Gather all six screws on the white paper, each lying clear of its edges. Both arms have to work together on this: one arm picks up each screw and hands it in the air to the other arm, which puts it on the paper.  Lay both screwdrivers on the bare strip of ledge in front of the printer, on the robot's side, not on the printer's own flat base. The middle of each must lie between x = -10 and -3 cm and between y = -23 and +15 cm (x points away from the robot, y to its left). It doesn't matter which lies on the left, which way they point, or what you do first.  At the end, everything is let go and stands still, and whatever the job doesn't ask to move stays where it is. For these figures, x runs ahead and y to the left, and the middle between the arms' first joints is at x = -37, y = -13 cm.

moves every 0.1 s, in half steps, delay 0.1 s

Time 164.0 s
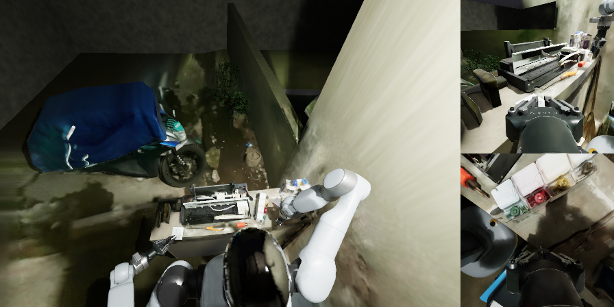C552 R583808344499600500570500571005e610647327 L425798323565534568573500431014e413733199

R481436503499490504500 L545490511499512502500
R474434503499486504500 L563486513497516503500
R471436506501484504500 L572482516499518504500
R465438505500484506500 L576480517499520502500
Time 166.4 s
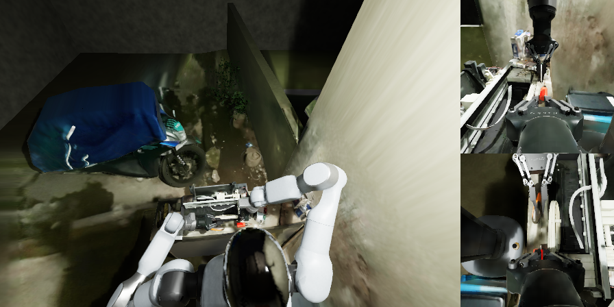C552 R516789343469595494486502599005e590644334 L499784340587546519521500402014e398748243

R476504495501494502500 L521514506e518520509
R480502498501494502500 L515512504
R486502498e513520506 L512510503
R490502499e521524506 L510508503
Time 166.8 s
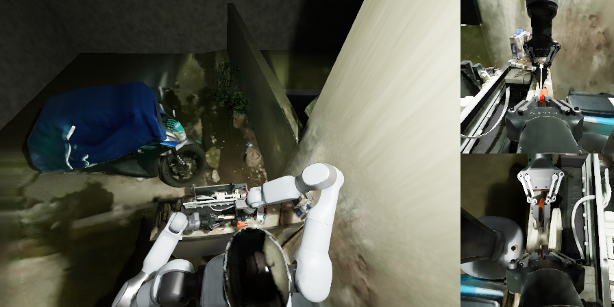C552 R512790342467594493482501598005e591648336 L503786341587545519521500402014e401751244

R490500497499498502500 L510508503
R490500499 L510508503
R490502499501496502500 L509510505
R488502497e509518505 L509508505
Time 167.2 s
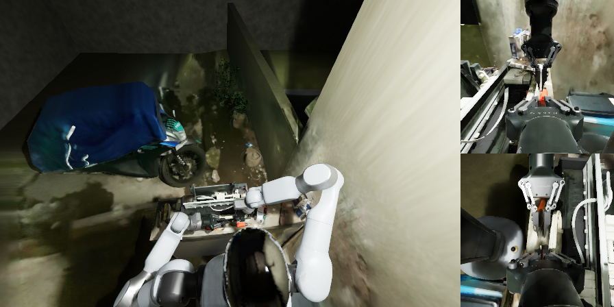C552 R510790342467594493480501598005e593651337 L505787341587545519521500402014e402752245

R494502498e513518504 L506506502
L502504501
L499504502
L500504500
